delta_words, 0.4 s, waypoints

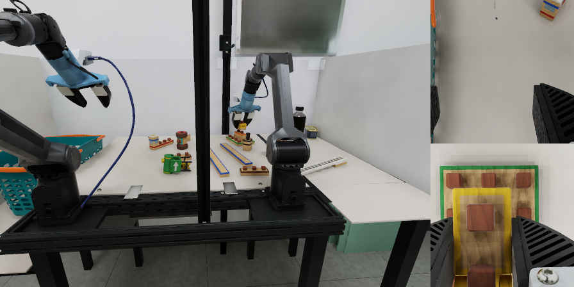R 125 234 1020, -16 92 37, 92 0 39, 31. L -387 83 681, 1 75 66, 100 -1 -1, 59. Camera 318, 0 31 95, 100 0 0

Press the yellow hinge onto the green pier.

R down 8 near 3 tipaway 0 close 31 L right 0 open 1
